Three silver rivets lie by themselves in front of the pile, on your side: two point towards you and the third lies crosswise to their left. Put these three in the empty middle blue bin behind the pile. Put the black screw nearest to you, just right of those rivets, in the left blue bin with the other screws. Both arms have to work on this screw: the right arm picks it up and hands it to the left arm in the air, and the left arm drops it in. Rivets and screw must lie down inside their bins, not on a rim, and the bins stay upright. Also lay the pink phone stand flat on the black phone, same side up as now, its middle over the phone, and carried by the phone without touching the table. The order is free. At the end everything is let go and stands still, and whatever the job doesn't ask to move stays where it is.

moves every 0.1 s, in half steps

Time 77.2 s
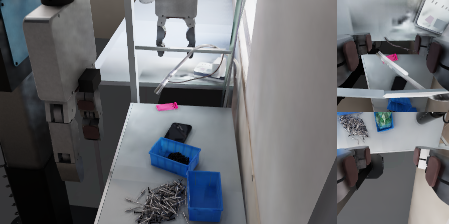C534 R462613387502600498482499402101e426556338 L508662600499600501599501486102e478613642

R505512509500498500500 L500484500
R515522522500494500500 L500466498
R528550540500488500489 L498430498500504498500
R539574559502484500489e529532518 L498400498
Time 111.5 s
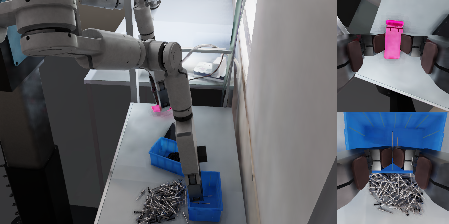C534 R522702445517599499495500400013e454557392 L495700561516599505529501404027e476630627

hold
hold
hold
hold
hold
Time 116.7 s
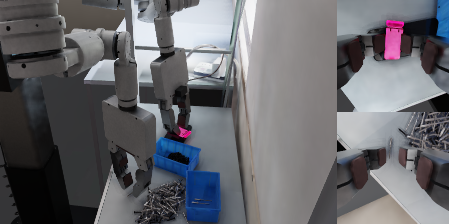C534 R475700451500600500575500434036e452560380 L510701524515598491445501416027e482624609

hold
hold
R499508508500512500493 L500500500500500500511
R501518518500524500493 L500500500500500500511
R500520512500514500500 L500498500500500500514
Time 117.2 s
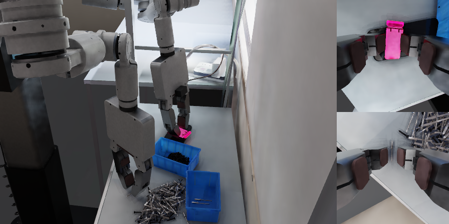C534 R475702453500600499568500426028e453561382 L510701524515599491445501416041e482624609

R498518502 L500498500500500500515
R498512498500500500495 L500494500500500500515
R500508500 L500492500500500500513
R500506500 L502490500500500500510
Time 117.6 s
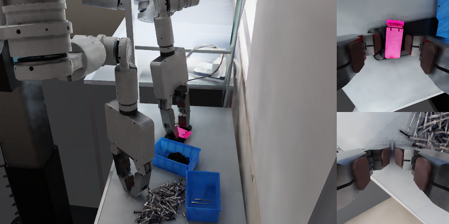C534 R475705454500600500567500426023e454562382 L510700525515599491445501416065e482623609

R498504500 L500486500500500500508
R500502500500500500493 L500476500500500500506
R500502500500500500493 L500468500500500500506
R500504500 L502444498500500500521
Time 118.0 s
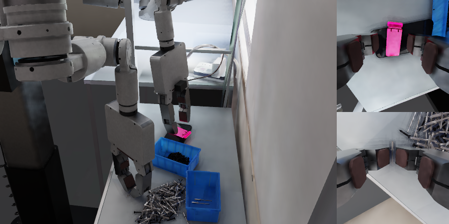C534 R475705454500600500567500426016e454562382 L509696525514599491445501416072e483621608

R500504500e499490504 L502424498500500500522
Re499488506 L504438497498500498514
R500502498 L504460497498500498508
R500504500 L500482502
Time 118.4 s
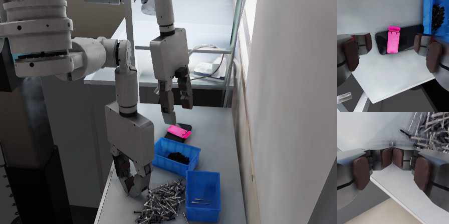C534 R475706454500600500567500426015e454561383 L510683524514599491445500416102e486615605

L500494500
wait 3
R500498500
R500492500
R500488500
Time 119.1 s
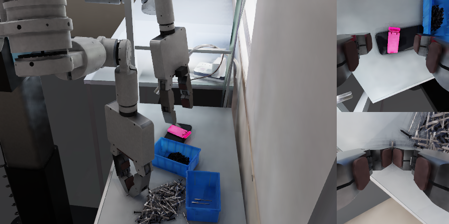C534 R475705454500600500567500426015e454561383 L510683524515598491445500416101e486614605

R493476509
R485466518e494468513
R490478514e496476511
R499494504
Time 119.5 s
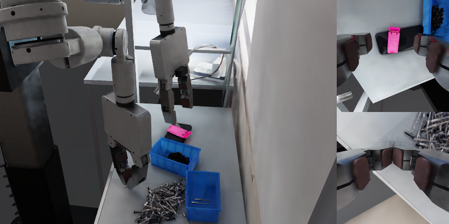C534 R473700456500600500567500426015e453556385 L510683524515598491445500416101e486614605

R500500500
hold
R506488499500504500500
R512474498500506500500
R536448495500514500500
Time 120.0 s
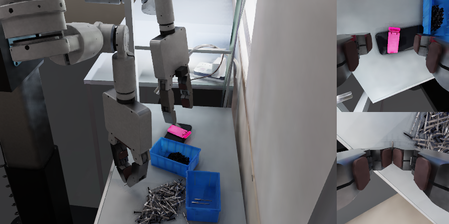C534 R473698456499600500566500425015e452555385 L510682524515598491445500416101e486614605

R557426490502524498500
R589442487503540492500
R613464481504552487500
R618478479504552487500
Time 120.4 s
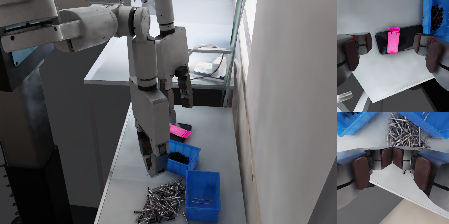C534 R494686452506600501537499407015e450551384 L510682524515598491445500416101e486614605

R620486476504550487500
R616492477504550487500
R612496478502550488500e515528518
R579524486501532492500e516542516
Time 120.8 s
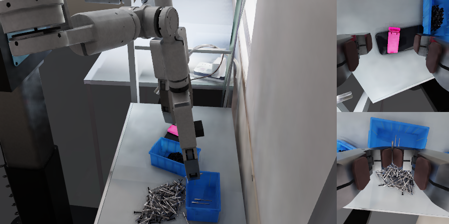C534 R520684447516599499500499400015e452555386 L510682524515598491445500416101e486614605

R544554496501516496500
R522570497502506498500
R510574499
R504558497
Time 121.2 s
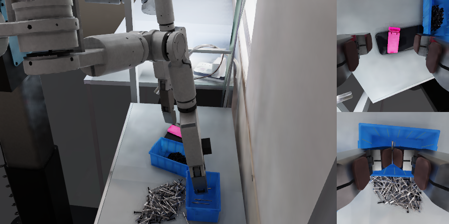C534 R525697447518598499496500400015e455563388 L510682524515598491445500416101e486614605

R502542500
R500522500
hold
hold
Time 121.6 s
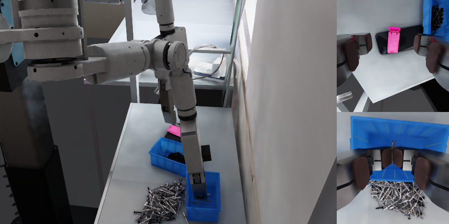C534 R524702447517599499496500400015e456566388 L510682524515598491445500416101e486614605

hold
hold
R500498500500500500509
R498498500500500500509
R500496500500500500506
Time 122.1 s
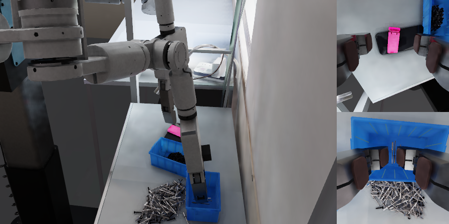C534 R525702447517598499496500400024e456566388 L510682524515598491445500416101e486614605

R500494500
R496482501
R494470501
R490440501
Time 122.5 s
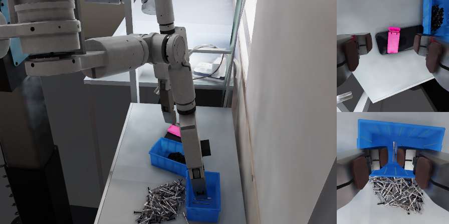C534 R524697447517598499496500400028e455563388 L510682524515598491445500416101e486614605

R484414500
R448426489501496508506
R414448478500492516505
R399474470499490520500
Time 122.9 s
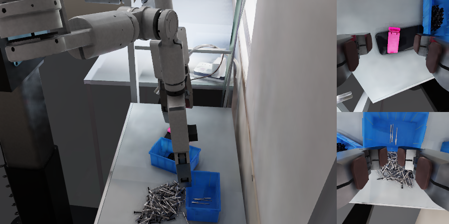C534 R512685445511599500499500400030e451554383 L510682524515598491445500416101e486614605

R390494470500490524500
R388508468500490514500e481502442
R390514468501490504500e471494425
R396524469500490502505
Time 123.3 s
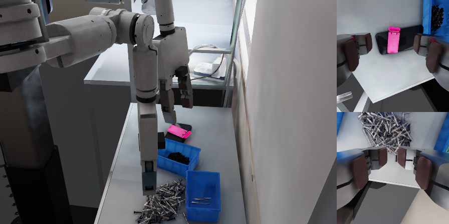C534 R485686438499600500508500400034e447553371 L510682524515598491445500416101e486614605

R409532473500490500505
R441550480500494500500
R472564488
R487552496
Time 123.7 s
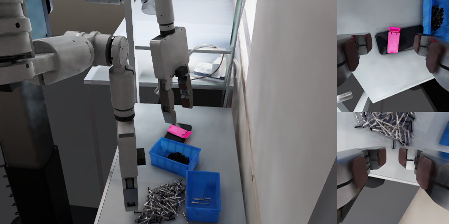C534 R475695435500600500511500401036e445555365 L510682524515598491445500416101e486614605

R494538499
R496518499
R496504499
hold
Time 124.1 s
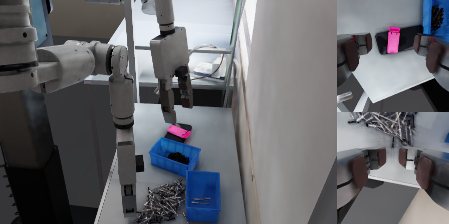C534 R474700434499600500511500401036e446558365 L510682524515598491445500416101e486614605

hold
R502510500500504500493
R504518501500506500493
R502520500500504500495
R500518500
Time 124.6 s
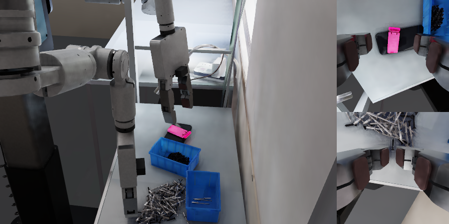C534 R475703434500600500508500400025e447559365 L510682524515598491445500416101e486614605

R498512500e503496510
R498508500e502490512
R500504498498500500496
R500502498498500500495
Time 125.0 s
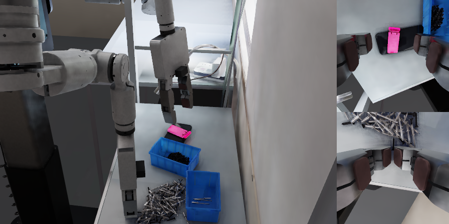C534 R475705434499600500508500400019e447558367 L510682524515598491445500416101e486614605

R500502500
R500502500
R500502500500500500495
R500504500500500500494
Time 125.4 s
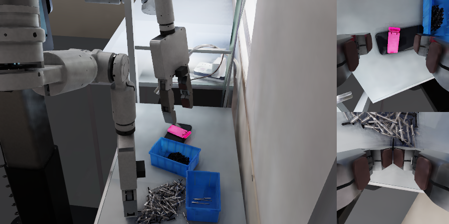C534 R475706434500600499508500400014e447558367 L510682524515598491445500416101e486614605

R500504500
R500504500e499486506
Re499484508
hold
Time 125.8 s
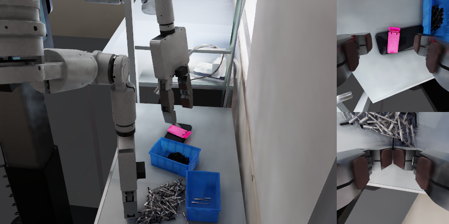C534 R475706434500600499508499400013e447557368 L510682524515598491445500416101e486614605

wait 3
R500498500
R500492500
R500488500
R498476514e496474513
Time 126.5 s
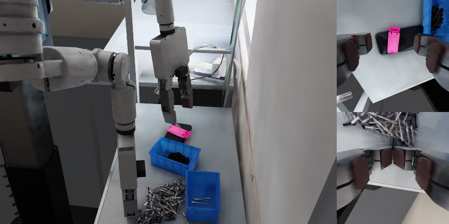C534 R475704435499600499508499400013e447555369 L510682524515598491445500416101e486614605

R498466527e497466523
R502478516
R501494504
hold
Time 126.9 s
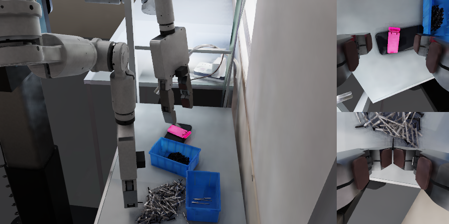C534 R475701438500600500509500400013e447552371 L510682524515598491445500416101e486613606

hold
Le510474513
Le516448526
L505500505e518438528
L503500504e516432528
